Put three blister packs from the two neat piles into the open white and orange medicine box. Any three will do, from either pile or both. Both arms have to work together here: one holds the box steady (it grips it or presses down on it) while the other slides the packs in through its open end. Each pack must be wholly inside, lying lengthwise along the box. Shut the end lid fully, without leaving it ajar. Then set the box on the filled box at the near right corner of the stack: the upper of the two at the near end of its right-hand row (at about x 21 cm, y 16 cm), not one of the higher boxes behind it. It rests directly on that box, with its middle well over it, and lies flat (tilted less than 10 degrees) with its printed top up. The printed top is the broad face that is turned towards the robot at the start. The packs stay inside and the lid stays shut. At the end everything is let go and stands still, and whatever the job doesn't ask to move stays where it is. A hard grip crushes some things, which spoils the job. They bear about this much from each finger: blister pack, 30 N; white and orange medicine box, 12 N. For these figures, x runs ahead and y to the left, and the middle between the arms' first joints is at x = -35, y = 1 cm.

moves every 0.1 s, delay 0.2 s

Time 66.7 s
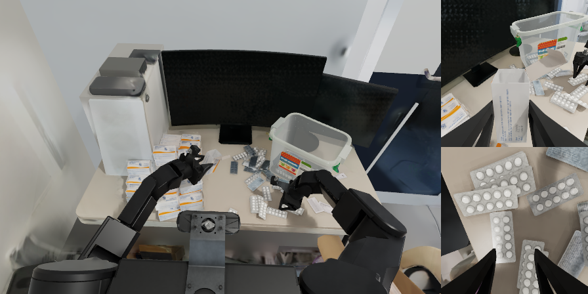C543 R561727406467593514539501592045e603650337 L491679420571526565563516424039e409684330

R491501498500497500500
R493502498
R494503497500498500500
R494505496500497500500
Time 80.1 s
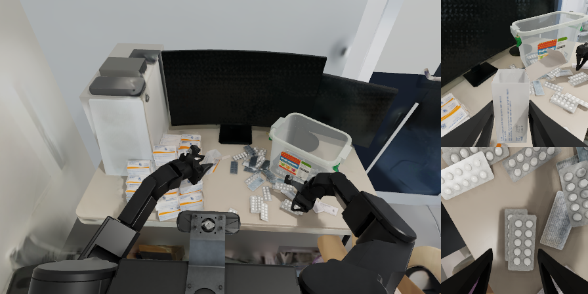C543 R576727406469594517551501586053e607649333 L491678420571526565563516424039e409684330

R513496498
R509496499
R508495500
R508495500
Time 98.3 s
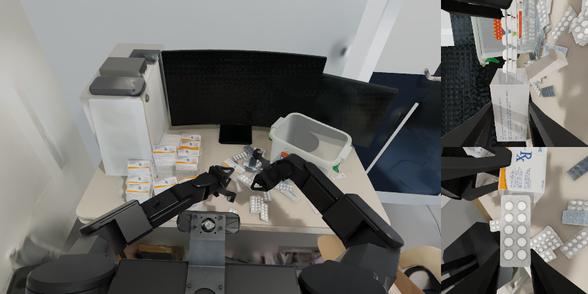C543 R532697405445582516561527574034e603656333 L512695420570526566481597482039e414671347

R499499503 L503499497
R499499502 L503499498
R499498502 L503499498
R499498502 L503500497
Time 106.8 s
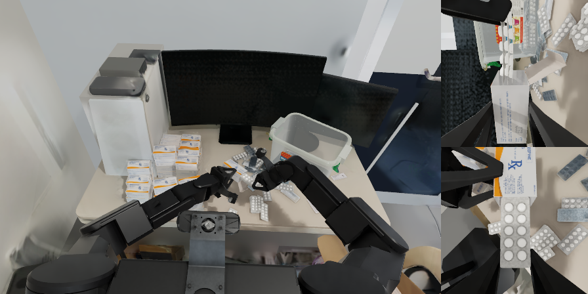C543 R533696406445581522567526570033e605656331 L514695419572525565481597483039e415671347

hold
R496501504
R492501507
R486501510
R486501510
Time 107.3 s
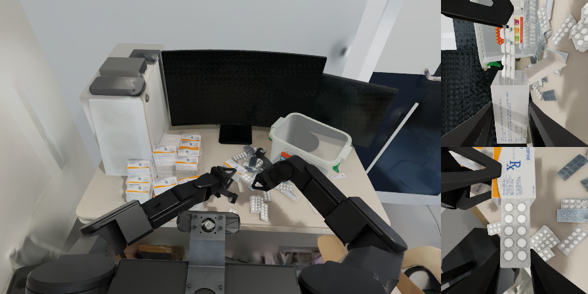C543 R532696407446581522567526569033e604656332 L514695419572525565481597483039e415671347

R491502507
R493502506
R494502506
R492501506
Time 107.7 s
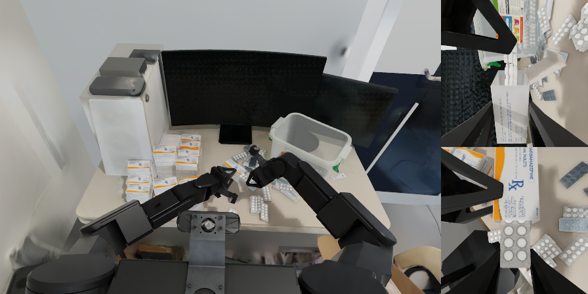C543 R528697410446581522567526570033e600657336 L514695419572525565481597483039e415671347

R493501505
R496501503
R496501503
R494501504
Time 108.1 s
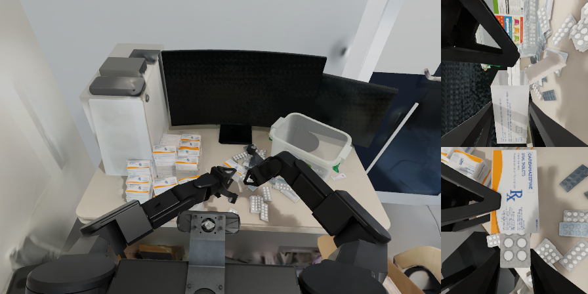C543 R526697412446581522567526569033e597657338 L514695419572525565481597483039e415671347

R494500504
R496500502
hold
hold
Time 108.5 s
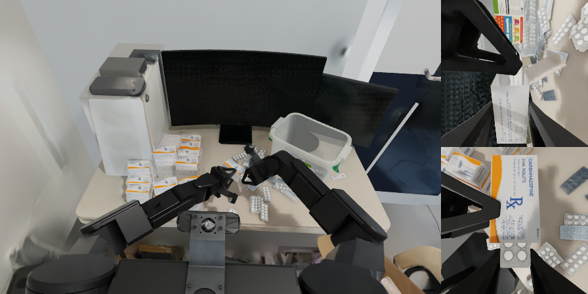C543 R524698413446581522567526569033e596657339 L514695419572525565481597483039e415671347

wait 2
R498500501
R497501502
R497500501
R498500500
R499500500500499500514
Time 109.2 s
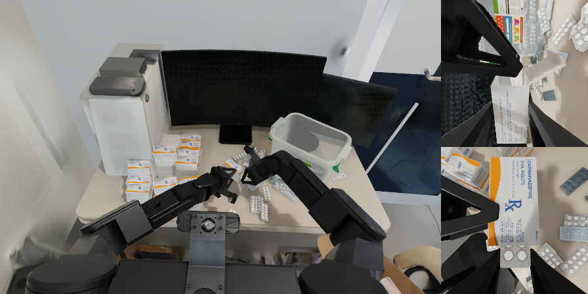C543 R524698414446581522567526569033e595657339 L514695419572525565481597483039e415671347

R500500500500499500513
R500500500500500500509
hold
hold
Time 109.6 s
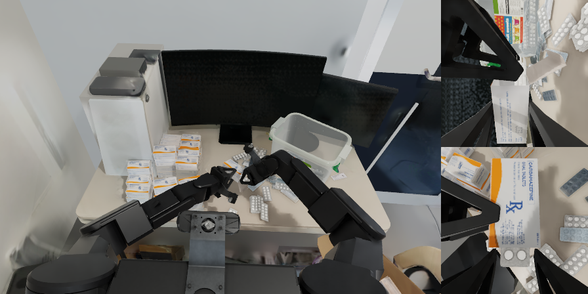C543 R524698414446581522567526570044e595657339 L514695419572525565481597483039e415671347

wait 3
R510501489502500502500
R521503480503500504500
R525506477502500502500
R531511494504504505500
R524507509509504511500
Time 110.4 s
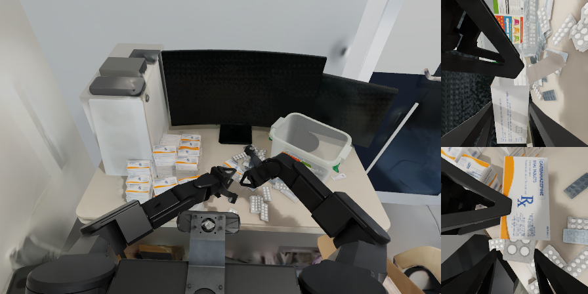C543 R523697412443578524565525572044e597658337 L514695419572525565481597483039e415671347

R516510515505504505500
R512516518499505499500
R497507518499503499500
R485500518
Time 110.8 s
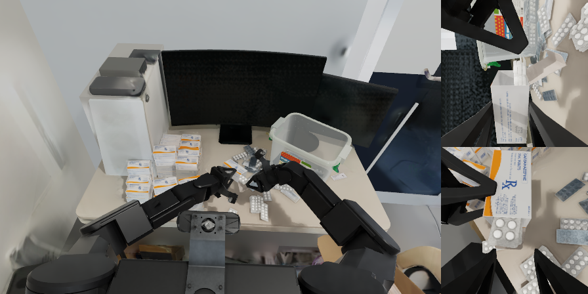C543 R530700412437571532564525572044e601660332 L514695419572525565481597483039e415671347

R485496514
R494500509
R503503505
R504503503
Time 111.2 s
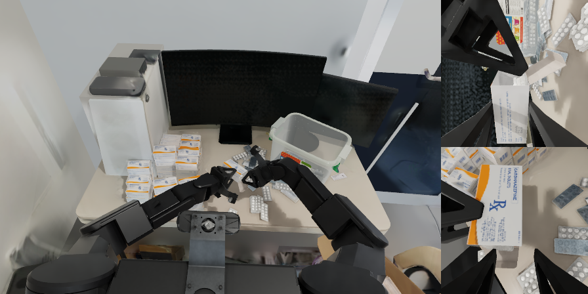C543 R525700418437570533565525572044e596660336 L514695419572525565481597483039e415671347

R513501492499501500495
R524499482500501501495
R524498483500501501492
R527500479503505505492
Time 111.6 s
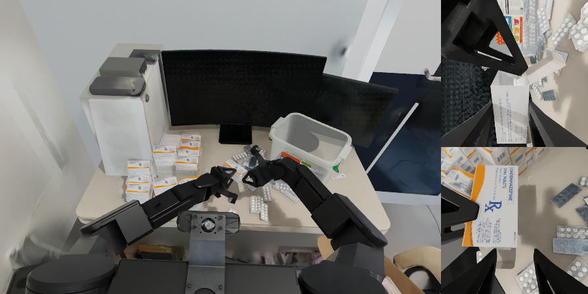C543 R526700417437570533565525572042e597660335 L514695419572526565481597483039e415671347

R520494475507506511492
R516497475504503507492
R513498481504504507492e514511470 L500499500486495486500
R506489488508506512492e510514470 L500500500472490472500
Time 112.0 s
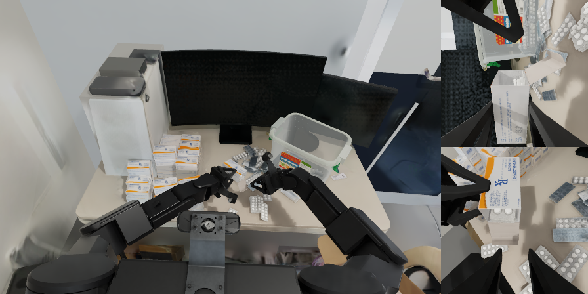C543 R532699411433563540567527570031e604662326 L514695419572526565481597483039e415671347

R498492487509507513492 L500500501470487469500
R495499490507506511492 L503502499471488471500
R495496495505503508492 L501500500482493482500
R494495500503503505494 L499500502484493483500
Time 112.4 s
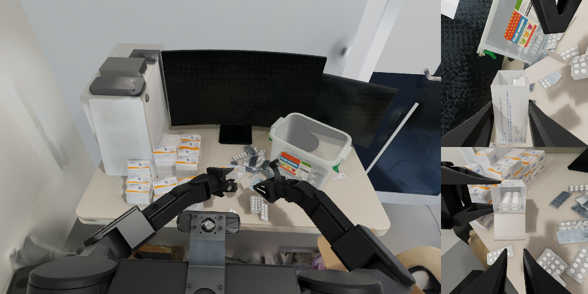C543 R533698406428547552568530567017e607668316 L514694419572526565518583447039e417678342

R490496501503503506500 L498501503480491479500
R487498499503502506500 L501503500481492481500
R493500497502501503500 L503504498488496489500
R498499497 L501501500483493483500
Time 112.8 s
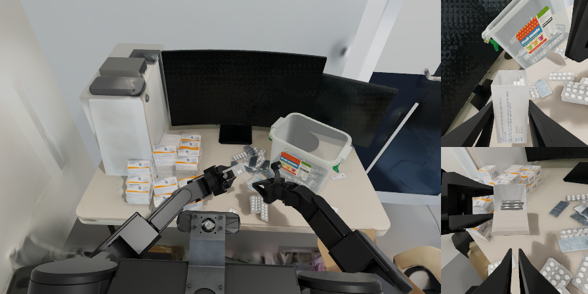C543 R531696407428538558569532565008e605671314 L513694419571525565544556430039e421684336

R501498498 L500501501472489472500
R501499497 L502506499482493481500
R501499498 L502511498495498495500
R500500498 L497510501
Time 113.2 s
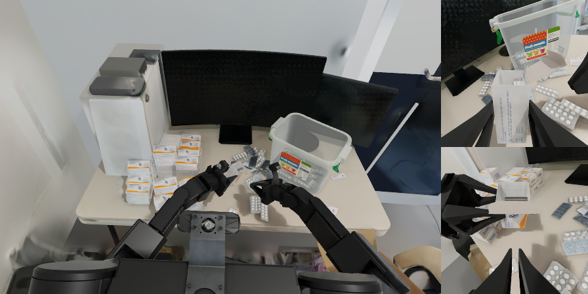C543 R529697407427536559569532565008e604672313 L514694419572525565562520424039e426689331

L499510499
L499508499
L498506499
L499504499
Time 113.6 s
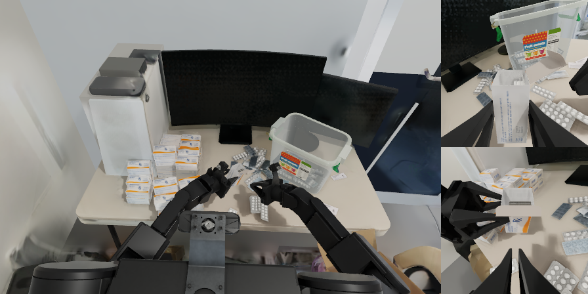C543 R529696407427536559569532565008e604672313 L514695419571524565563517425039e429690330

L499504500
L499503500
L499504499
L499502499
L499502499
